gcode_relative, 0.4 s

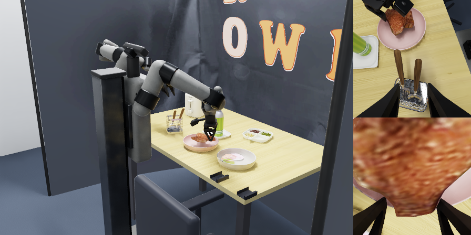R 464 -61 61, 6 -6 -100, 71 70 0, 59. L 396 234 248, -2 -67 -74, -98 16 -12, 33. Base. Camera -733 -1448 843, 54 77 -34, 82 -57 0

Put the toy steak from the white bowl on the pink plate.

T1 G91 G1 X0.3 Y5.3 Z-10.6 A0.0 B0.0 C0.0 S18.7
T2 G91 G1 X0.0 Y0.0 Z0.0 A0.0 B0.0 C0.0 S34.1
